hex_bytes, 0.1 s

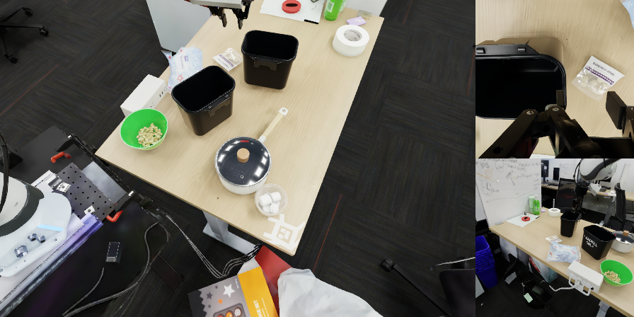R -19 522 728, 13 98 15, -95 8 30, 46. Camera 781, -1 89 45, 100 1 0

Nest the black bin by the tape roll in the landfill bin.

7A97D78618058037D2789
